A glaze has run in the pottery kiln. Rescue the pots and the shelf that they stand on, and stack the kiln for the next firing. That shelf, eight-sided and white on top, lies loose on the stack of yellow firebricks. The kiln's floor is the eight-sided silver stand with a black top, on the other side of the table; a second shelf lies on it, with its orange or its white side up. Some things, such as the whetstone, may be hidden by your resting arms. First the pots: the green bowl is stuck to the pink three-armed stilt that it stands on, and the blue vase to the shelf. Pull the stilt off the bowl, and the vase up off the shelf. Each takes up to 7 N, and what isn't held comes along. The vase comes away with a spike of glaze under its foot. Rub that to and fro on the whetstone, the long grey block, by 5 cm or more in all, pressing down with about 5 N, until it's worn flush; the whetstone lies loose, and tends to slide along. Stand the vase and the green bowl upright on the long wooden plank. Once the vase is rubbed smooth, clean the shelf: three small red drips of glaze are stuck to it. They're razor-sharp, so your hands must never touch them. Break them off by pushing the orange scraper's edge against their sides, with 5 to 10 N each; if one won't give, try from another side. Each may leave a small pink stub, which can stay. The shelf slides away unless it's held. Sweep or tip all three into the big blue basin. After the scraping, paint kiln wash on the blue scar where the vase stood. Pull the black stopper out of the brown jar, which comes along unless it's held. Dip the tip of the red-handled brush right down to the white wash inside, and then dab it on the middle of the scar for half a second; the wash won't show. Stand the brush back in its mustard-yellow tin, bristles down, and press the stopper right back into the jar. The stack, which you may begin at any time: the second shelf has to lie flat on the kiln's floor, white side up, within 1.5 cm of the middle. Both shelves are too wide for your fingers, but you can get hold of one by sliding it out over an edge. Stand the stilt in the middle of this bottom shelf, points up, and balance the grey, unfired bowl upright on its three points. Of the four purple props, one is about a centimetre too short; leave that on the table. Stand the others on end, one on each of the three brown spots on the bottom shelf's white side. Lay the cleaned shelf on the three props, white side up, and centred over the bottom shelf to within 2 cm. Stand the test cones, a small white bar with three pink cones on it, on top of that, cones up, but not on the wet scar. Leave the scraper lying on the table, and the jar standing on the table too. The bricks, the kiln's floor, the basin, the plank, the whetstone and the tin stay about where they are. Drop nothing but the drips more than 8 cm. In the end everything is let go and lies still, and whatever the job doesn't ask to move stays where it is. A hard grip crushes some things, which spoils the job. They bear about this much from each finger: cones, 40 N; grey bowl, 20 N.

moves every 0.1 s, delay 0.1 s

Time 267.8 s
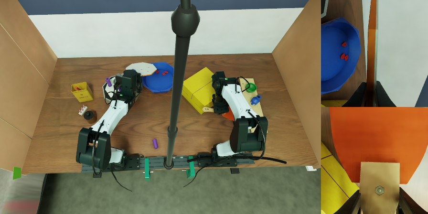C562 R579719359518598505502504400032 L472689401517540590502409541008

R497526473501489486490 L469505479509514500493
R498527473501490485490 L470509480510515500493
R500528476502491484490 L476514480510517500493
R501529477502491484490 L478521479509518500493
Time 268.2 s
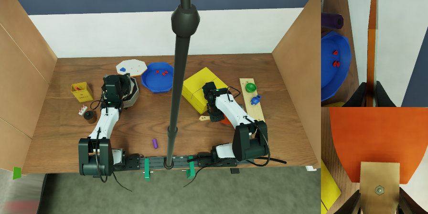C562 R575729352528596508517503402032 L455688399521527594502404527008

R504519483502495487490 L493521481505516500493
R505519484503495488490 L494523483505517500493
R503522486504493487490 L490528484506517499493
R503527482502492486490 L481533483506516498493
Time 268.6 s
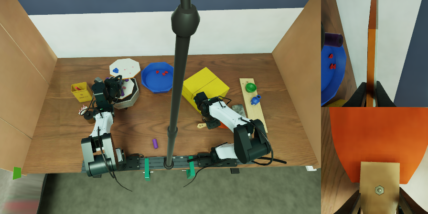C562 R574736347536592513527502404032 L445689397529515595504401514008

R505520485502495488490 L492533482501514498493
R508511490502498490490 L499529482501515497493
R508504494502500493490 L501521483503514498493
R508502496502500495490 L498521484502512497493
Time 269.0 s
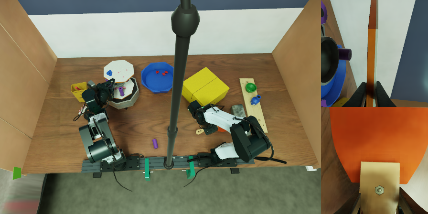C562 R573741345542590515532501405032 L437694395536506593505400505008

R507503495501500495490 L500524484499510496493
R507503495501500496490 L503522485498509496493
R507503495501500496490 L504519486498508496493
R506502496501500497490 L504517487498507497493
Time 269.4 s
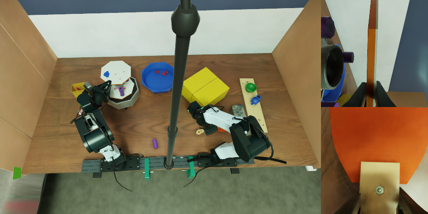C562 R574741344544589515532501405032 L433696393542502591504400500008

R503500498 L503517488498506497493
L502517488498506497493
L502516489499505497493
L505514490498504497493
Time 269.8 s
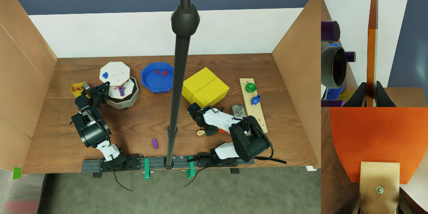C562 R575742343546588516532501405032 L431698392544499590504400497008

L507513491497504497493
L508511491497503497493
L507510492497502498493
L507510492497502498493
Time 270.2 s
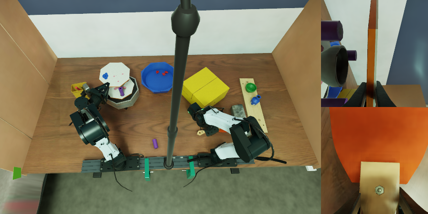C562 R575741343545588516532501405032 L431698392546499589503400497008

L507510492497502498493
L506509493497502498493
L504505495
L502502497
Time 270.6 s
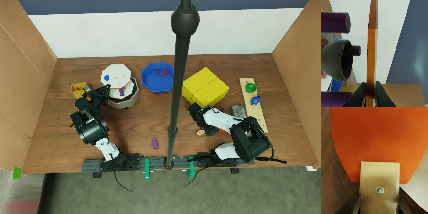C562 R575741343545588516532501405032 L433701390547500588501400500008

hold
hold
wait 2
R500506500499500502490 L500503499
R500511500498499504490 L500506499
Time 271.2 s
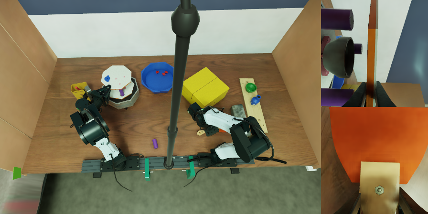C562 R575742344545588517532502405032 L433701390547501588500400500008

R501513499497499505490 L500509499
R502511497496499504490 L500512500
R501509497496499503490 L499511500
R501508498497500502490 L499510500
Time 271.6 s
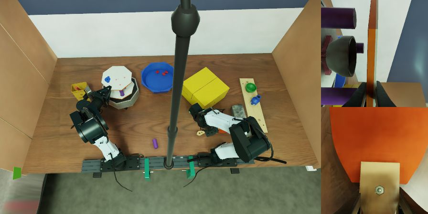C562 R575745344541589517533503406032 L433703389548500588501400500008

R501508499497500501490 L499509501
R501508498497500501490 L500510501
R501508497496500501490 L500508501
R502507497497501500490 L500507501
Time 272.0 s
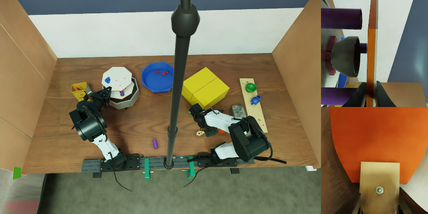C562 R575746344540590518534504406032 L433704389547500588501400500008

R502506497497501500490 L500507501
R502506497497501500490 L500507501
R502506498 L500507501
R502506498 L500507501
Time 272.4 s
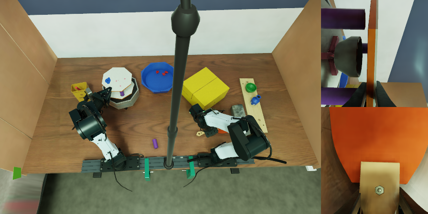C562 R575747344540590518534503406032 L433705389547500588501400500008

R502505497497501500490 L500506501
R502504497 L500505500
R502504498 L500504500
R502504498 L500504501
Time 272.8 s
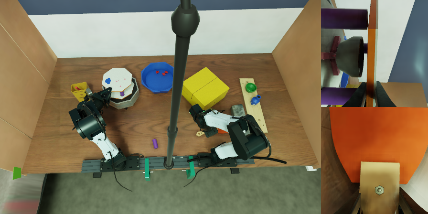C562 R575748344541590517533503406032 L433706389547500588501400500008

R501503498 L500503501
L500502501
hold
hold
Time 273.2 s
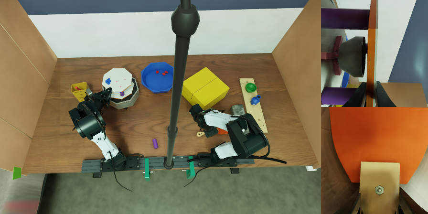C562 R575748343541590515533501405032 L433707389547500588501400500008

hold
hold
R500500500500500500540 L500501500500500501540
R500500500500500500540 L500500500500500501540
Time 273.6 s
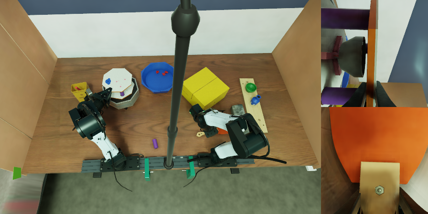C562 R575749343540590515533501406040 L433707389547500588501400500021

R500500500500500500533 L500500500500500501539
L500500500500500501514
L500500500500500501506
hold
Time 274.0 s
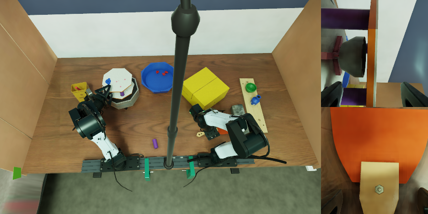C562 R575749343540590515533501406073 L433707389547501588501400501059

hold
hold
hold
L500498500
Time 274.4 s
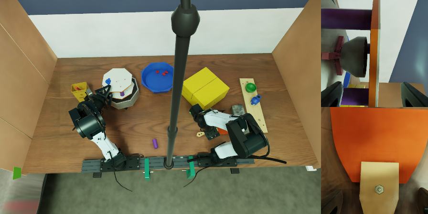C562 R575749343540590515533501406073 L433707389547501588501400501059

L500498500
L500498500
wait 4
R497491501501500501500 L496497493499500501500
R494482503502499501500 L493495485497500503500
R487474501502500501500 L490491481496500506500
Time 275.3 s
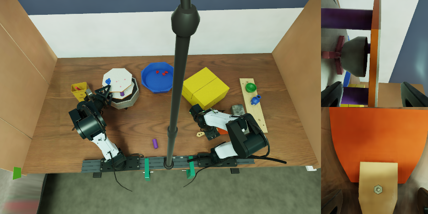C562 R576748342542590512533498406073 L431707388546504589500400504059

R479468503504501502500 L491489480497501509500
R481477505505501503500 L491489481499502512500
R486486508506502504500 L490487483500503514500
R491492507505502503500 L485486483506505521500
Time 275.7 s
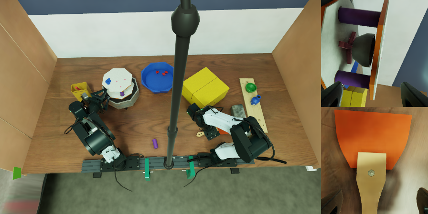C562 R573742341542590512533498406073 L428707381545516588500402518059

R492492506504501503500 L483485482513508528500
R492492506504501502500 L479491482515510532507
R493492506504500502500 L478496483516511533507
R494494506503500502500 L476495486519512537507
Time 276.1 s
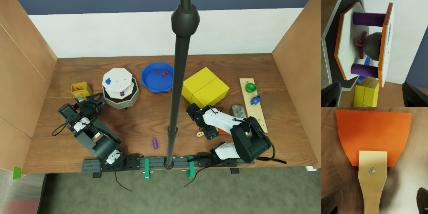C562 R571740342541590514532500405073 L421707372546525585518403518067

R497497503 L474497487521512539500
R498499501 L472498488522512540505
L470499489522512542500
L469502489522512542505
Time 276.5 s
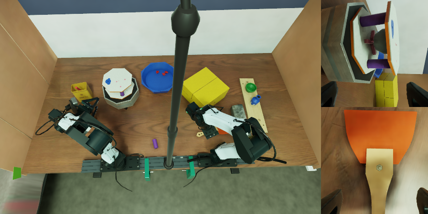C562 R571740342540590515532501405073 L416707367548528583539408509072

L469505489520511541500
L469511489518511540505
L470514489515510538500
L471518489514510536505
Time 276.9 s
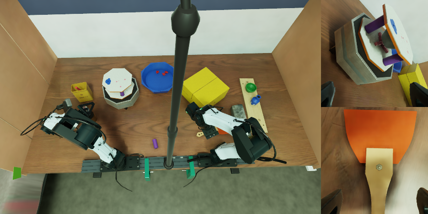C562 R571740342540590515532501405073 L407709363545531584567426491078

L472519489512509533500
L474522490511509531505
L475524491510508530500
L481528492509508528505
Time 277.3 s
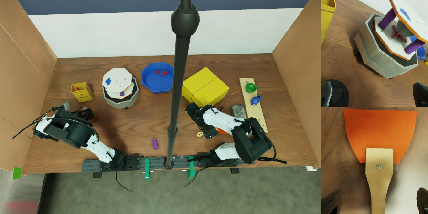C562 R571740342540590515532501405073 L400714359542535584585451478084

L484531493508508526500
L490524495505506517500
L495524496504505513500
L497525498504504513500
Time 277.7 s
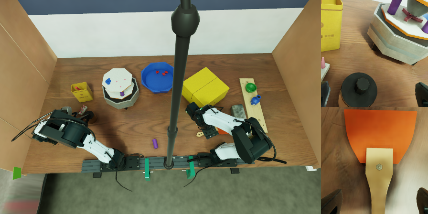C562 R571740342540590515532501405073 L396720358539539583592476469087

L499526497504504511500
L503522497501503504500
L503520498501502503500
L503519499502502504500
